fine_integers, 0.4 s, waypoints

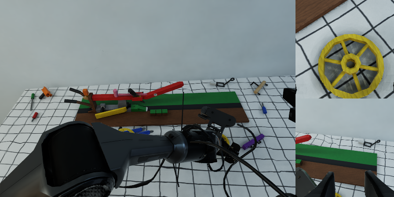R 250 -242 299, 90 18 -39, 20 -98 1, 28. L 313 -156 40, 52 -40 -76, -60 -80 0, 92. Camera -9 26 550, 72 3 -70, 0 -100 -5
25011,-24171,29896,-25286,-2647,-16748,2818,31317,-15560,4009,26082,-8758,9668,9171

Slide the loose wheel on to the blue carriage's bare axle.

24981,-24218,29314,-25535,-2705,-16433,2938,31202,-15866,4006,26057,-8896,9743,9281
